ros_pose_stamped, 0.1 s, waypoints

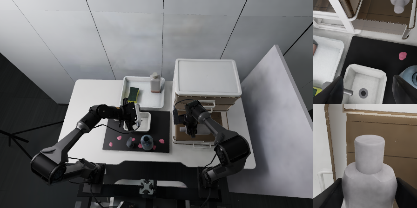R 236 -209 127, -10 -10 -99, 99 5 -10, 60. L 257 67 249, 27 -62 -73, -96 -26 -13, 58. Camera -86 -45 1047, 46 3 -89, 4 -100 -1
right_pose: {position: {x: 0.2363, y: -0.2091, z: 0.1274}, orientation: {x: -0.684, y: -0.726, z: 0.069, w: 0.003}}
right_gripper: {position: 0.0597}
left_pose: {position: {x: 0.2566, y: 0.0667, z: 0.2488}, orientation: {x: 0.725, y: -0.585, z: 0.322, w: 0.170}}
left_gripper: {position: 0.0581}

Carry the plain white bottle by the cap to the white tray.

right_pose: {position: {x: 0.2465, y: -0.1638, z: 0.1645}, orientation: {x: -0.715, y: -0.695, z: -0.075, w: 0.010}}
right_gripper: {position: 0.0196}
left_pose: {position: {x: 0.2881, y: 0.0392, z: 0.2868}, orientation: {x: 0.673, y: -0.628, z: 0.323, w: 0.221}}
left_gripper: {position: 0.0578}
